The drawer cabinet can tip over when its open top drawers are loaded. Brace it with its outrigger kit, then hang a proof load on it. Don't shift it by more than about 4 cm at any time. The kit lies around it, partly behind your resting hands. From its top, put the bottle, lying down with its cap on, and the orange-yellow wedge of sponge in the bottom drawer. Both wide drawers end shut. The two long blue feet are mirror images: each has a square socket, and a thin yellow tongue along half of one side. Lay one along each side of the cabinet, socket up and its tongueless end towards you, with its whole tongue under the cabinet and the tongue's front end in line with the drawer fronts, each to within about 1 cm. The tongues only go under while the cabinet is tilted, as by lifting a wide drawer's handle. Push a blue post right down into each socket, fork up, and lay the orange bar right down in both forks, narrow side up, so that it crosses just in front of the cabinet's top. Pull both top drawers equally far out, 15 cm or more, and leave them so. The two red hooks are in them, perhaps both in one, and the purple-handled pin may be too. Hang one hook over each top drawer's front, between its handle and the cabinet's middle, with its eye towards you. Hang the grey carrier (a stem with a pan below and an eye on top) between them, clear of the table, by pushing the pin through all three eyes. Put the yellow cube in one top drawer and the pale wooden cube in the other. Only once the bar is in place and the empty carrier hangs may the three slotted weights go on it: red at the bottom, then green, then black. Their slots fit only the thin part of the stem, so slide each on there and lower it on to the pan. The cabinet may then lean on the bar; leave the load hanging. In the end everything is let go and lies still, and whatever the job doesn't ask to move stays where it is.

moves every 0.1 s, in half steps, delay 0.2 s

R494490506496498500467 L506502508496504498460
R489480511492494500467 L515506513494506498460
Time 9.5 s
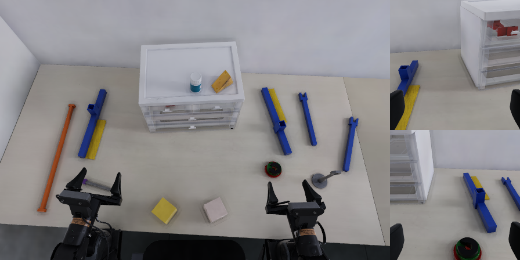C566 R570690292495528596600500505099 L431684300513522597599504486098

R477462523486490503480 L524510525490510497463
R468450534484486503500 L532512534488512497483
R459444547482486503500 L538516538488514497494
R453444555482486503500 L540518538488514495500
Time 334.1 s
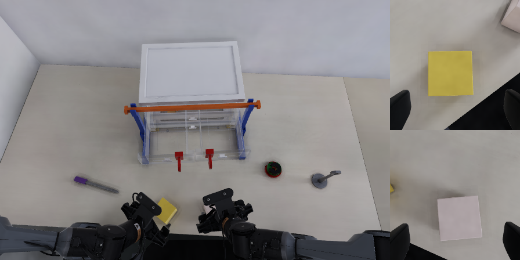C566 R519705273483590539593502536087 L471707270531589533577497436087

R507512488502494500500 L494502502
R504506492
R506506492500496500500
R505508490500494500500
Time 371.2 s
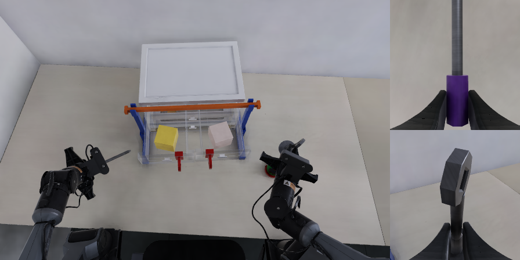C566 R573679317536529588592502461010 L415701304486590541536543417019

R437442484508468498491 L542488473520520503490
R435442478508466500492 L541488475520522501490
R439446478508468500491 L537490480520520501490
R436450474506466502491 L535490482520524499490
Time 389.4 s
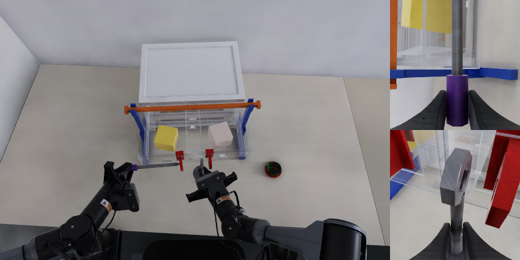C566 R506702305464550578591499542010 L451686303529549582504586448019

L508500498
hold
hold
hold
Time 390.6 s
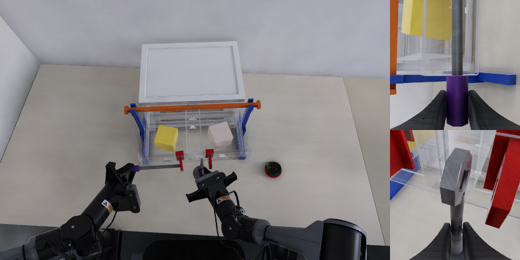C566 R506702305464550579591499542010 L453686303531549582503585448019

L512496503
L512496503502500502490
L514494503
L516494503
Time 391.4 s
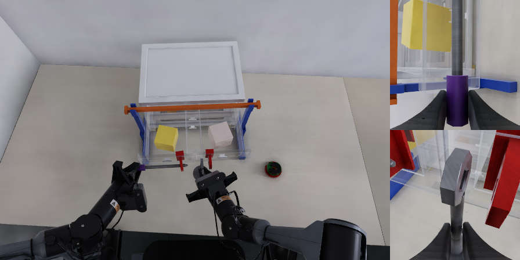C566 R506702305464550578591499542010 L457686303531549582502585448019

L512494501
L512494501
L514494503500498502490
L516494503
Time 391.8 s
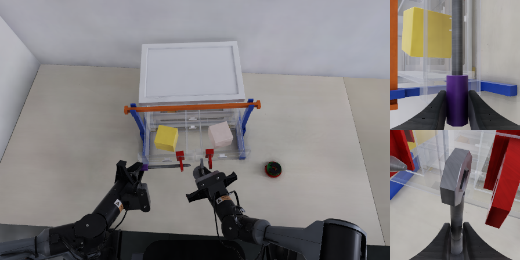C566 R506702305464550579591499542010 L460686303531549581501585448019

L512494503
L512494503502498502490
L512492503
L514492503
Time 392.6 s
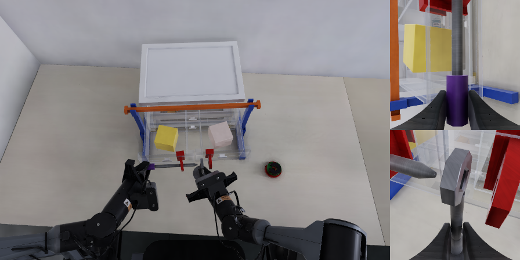C566 R506702305464550579591499542010 L465684304529550581499585448019

hold
hold
hold
hold
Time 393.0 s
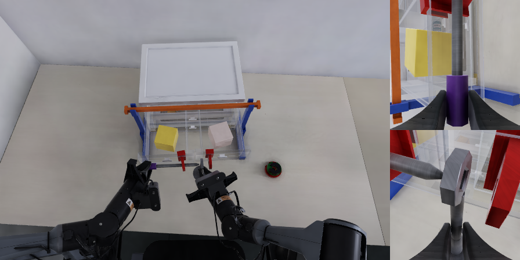C566 R506702305464550579591499542010 L466684304529550581499585448019

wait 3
L504500502
L510498501
L516498501500498502490
L512498499
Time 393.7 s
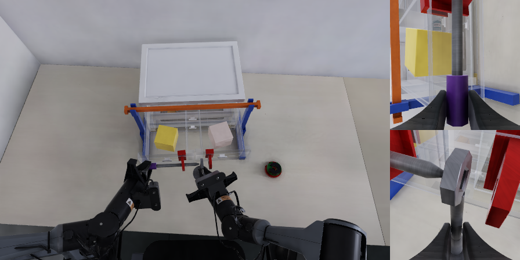C566 R506702305464550579591499542010 L466684304528551581499585448019

L512500501
L514502501
L516502501
L514500501
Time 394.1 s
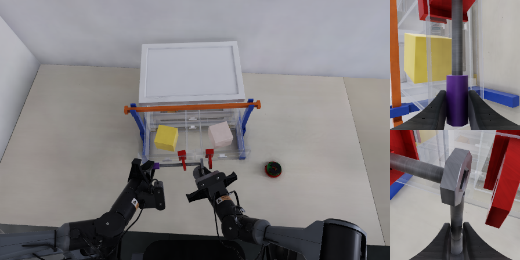C566 R506702305464550578591499542010 L468684304527551582498585447019

L514498501
L516500503
L518500503
L514500501
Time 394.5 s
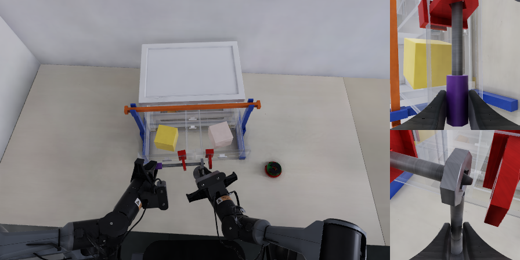C566 R506702305464550578591499542010 L471684304527552581499585447019

L514502501
L514502501
L516502503
L512502501
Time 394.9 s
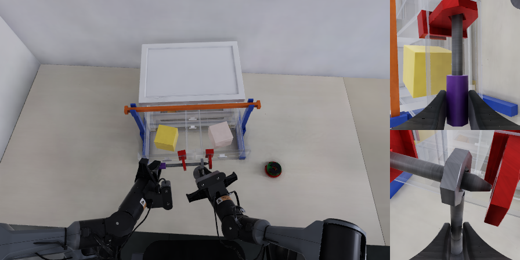C566 R506702305464550578591499542010 L473685304527552581499585447019

L510502501
L510502501
L508502502
L504502502
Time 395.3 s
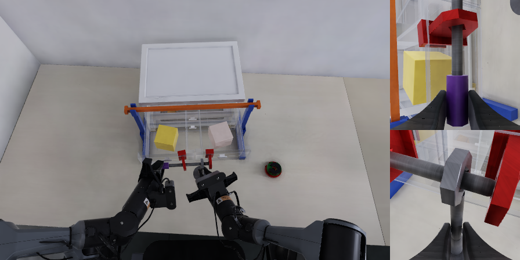C566 R506702305464550578591499542010 L475685304527552581499585447019

hold
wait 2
L506502502
L512502501
L514502501
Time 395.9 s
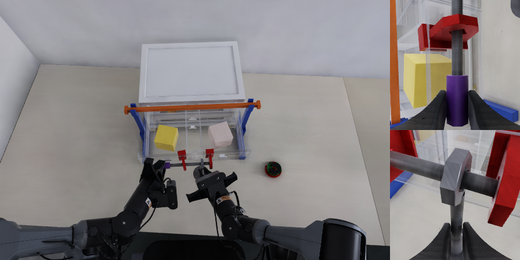C566 R506702305464550578591499542010 L476685304527551582498585447019

L516500501
L516500501
L516500501
R494498498 L516502501
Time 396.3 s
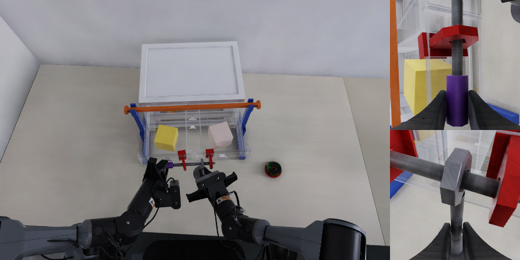C566 R506702305464550578591499542010 L479685305527551582498585447019

R488498499 L516504501502500498490
R484498499 L514504501
R484500499 L514506501502500496490
R484500497 L514506501
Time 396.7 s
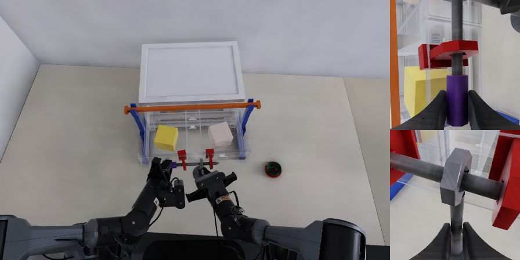C566 R505702305464550578591500542010 L481685305527551582499585448019

R490502499 L508506500
R494502498 L504504500
hold
hold
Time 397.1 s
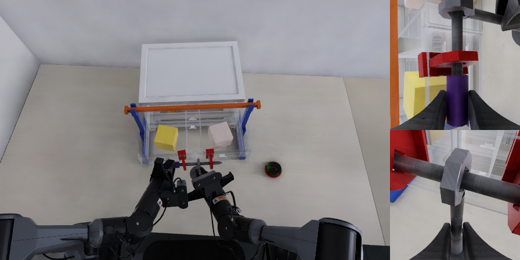C566 R503702305463550578591500542010 L483685305528550582500585448019

hold
hold
hold
hold
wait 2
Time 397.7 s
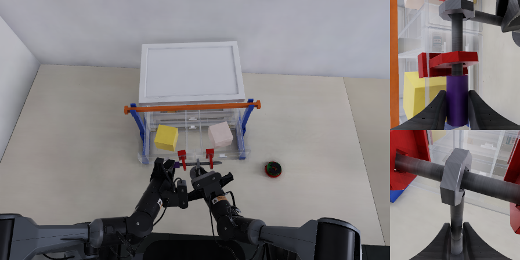C566 R503702305464550579591499542010 L483685305528550582500586448019

R500500500500500500523 L500502498498502500514
R500500500500500500523 L500502498498502500513
R500500500500500500517 L500502498500502500511
R504504500
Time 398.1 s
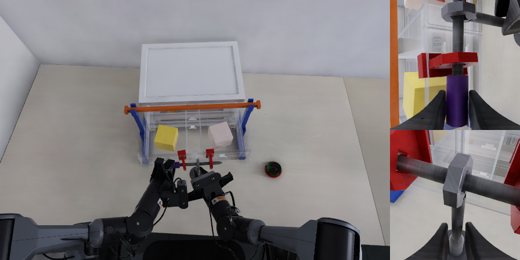C566 R503701305463550579590499543030 L483685305528550582500585448030

R504504500
R504506500 L498504500
R504504502 L496504498
R506504502 L496504498
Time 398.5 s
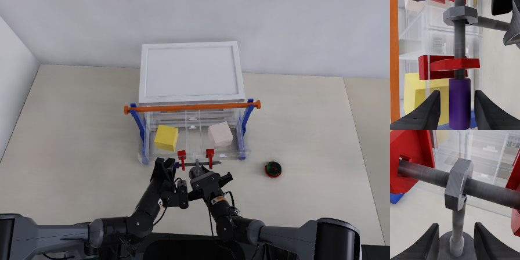C566 R502701305463549579590499543031 L483685305529549582500586449030

R506506500 L496504498
R506506500 L496504498
R506506502 L498504498
R515494481 L491492481
R524484462 L484480463
R548492467492500498535 L465476458494490494500
R573508482488498497535 L450476465489480487500
R586530505482496495521 L443488479483474481500
R587546517478496493500 L445498491481472477500
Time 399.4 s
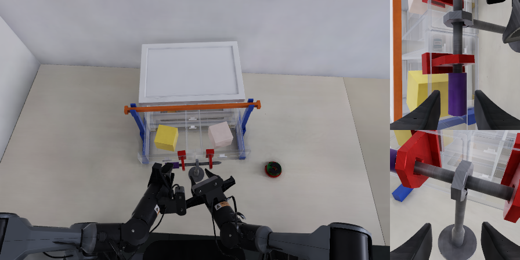C566 R507698300462550578590500544063 L481682299528550582503585447030

R565542516482494493500 L458504497483476481500
R563540512482494493500 L456512501483474479500
R569540514480496493500 L452518503481470479500
R557534507482498495500 L458516505485476483500
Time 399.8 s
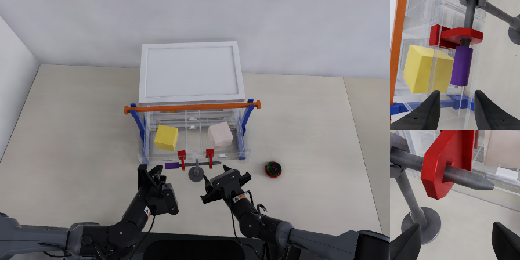C566 R518702304462557573589500546066 L475681298525554581520578441030

R562536502480500493500 L458518503483474483500
R572536504475502491500 L456518503483472481500
R564534500477504491500 L462516502485476483500
R568536496475504491500 L462518500485476481500
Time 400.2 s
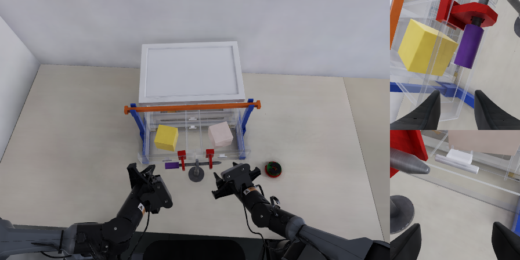C566 R529706308465565568589500546066 L469683299519558579536571439030

R574536495473506490500 L460520500483474479500
R566530494477504491500 L468518498485478481500
R566528494478504493500 L468520496483476481500
R572526496476504493500 L466522496483474477500
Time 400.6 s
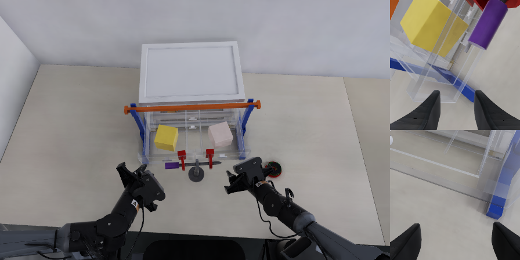C566 R540711308471574561591501543066 L463685301514562577552562441030

R560522496480504495500 L472520496485478481500
R562522494478502495500 L472520494485478481500
R570524494474504496500 L472520494485476479500
R568524492474504496500 L474518494487478479500
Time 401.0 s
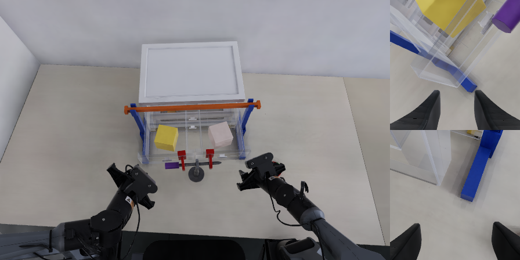C566 R550713309475580555591500540066 L459687301510566575564553445030

R572522492471502492500 L474520494487478479500
R578520493469500490500 L473520492487476479500
R576518493469502490500 L475518491487478481500
R573516489467504490500 L471520490485472477500
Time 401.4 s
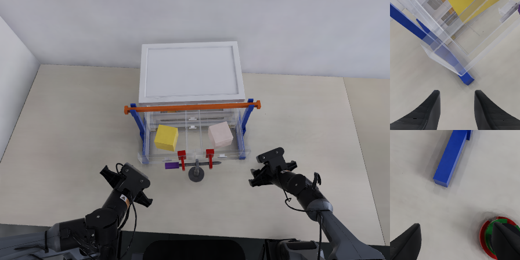C566 R562715311481587546592499540066 L454689301507569572577542452030

R571514488467504490500 L467524490484470475500
R549512485474506496500 L475520491487478481500
R533512482480506497500 L475520489487476479500
R523512483484506501500 L473520488487472477500
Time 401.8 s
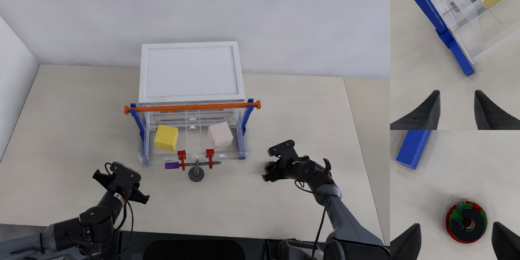C566 R574715312488593535591497540066 L449691300504573569587531463030

R517510483486506501500 L469524486484466473500
R509510483488506503500 L469526484486466473500
R503510484490506503500 L479520487489476479500
R503510484490506505500 L483518487491478483500
